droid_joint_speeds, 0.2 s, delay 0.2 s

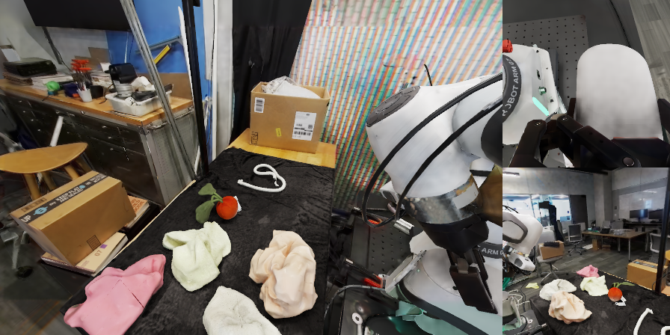R joints 19 -32 26 -168 37 98 23, 42 192 233, -67 -2 -74, 6 100 -8, 86. Camera 298 531 566, 40 -72 -56, -86 -50 3

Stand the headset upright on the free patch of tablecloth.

[-0.20, 0.18, -0.19, 0.36, -0.32, -0.22, -0.06, 0.47]
